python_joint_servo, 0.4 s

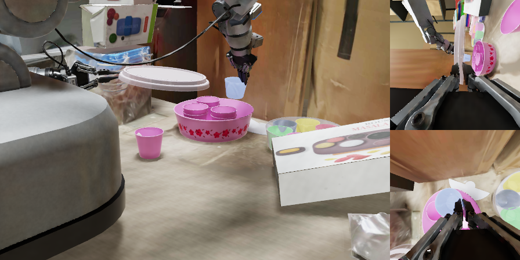R joints -17 67 -40 69 96 -27 38, 618 -42 161, 48 21 -85, 6 -98 -21, 5. L joints 44 -39 79 -76 29 19 -79, 278 149 207, 77 -64 5, 3 -4 -100, 9. Camera -413 -821 451, 68 66 -33, 69 -72 0
right.servo_j([-0.301, 1.177, -0.703, 1.200, 1.678, -0.467, 0.662])
right.gripper.move(0.005)
left.servo_j([0.766, -0.678, 1.385, -1.328, 0.503, 0.338, -1.383])
left.gripper.move(0.009)

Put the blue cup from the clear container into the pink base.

right.servo_j([-0.254, 1.178, -0.775, 1.188, 1.719, -0.442, 0.645])
right.gripper.move(0.000)
left.gripper.move(0.000)
